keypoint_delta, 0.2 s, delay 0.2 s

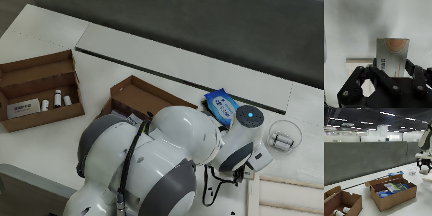R 245 1128 433, 8 100 -1, 18 0 98, 63. Camera 1253, 0 86 50, 100 0 0

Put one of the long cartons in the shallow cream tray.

R567532483511500537494501460
